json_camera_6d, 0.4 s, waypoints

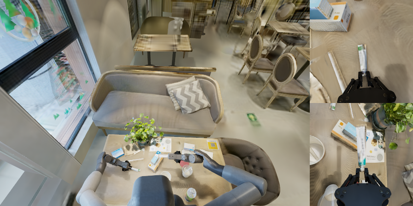R 153 433 1152, -47 26 84, 5 -95 31, 12. L -220 587 1287, 69 53 49, -29 82 -49, 11. Camera 1356, 0 -69 -73
{"right": {"position": [0.153, 0.433, 1.152], "rotation": [-0.881, -0.188, -0.434, 0.048, -0.948, 0.313], "gripper": 0.012}, "left": {"position": [-0.220, 0.587, 1.287], "rotation": [0.661, -0.195, -0.725, -0.290, 0.824, -0.486], "gripper": 0.011}}

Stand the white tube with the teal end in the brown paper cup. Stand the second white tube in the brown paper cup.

{"right": {"position": [0.123, 0.435, 1.104], "rotation": [-0.620, 0.436, -0.652, -0.528, -0.847, -0.065], "gripper": 0.005}, "left": {"position": [-0.220, 0.587, 1.287], "rotation": [0.661, -0.195, -0.724, -0.290, 0.824, -0.486], "gripper": 0.003}}
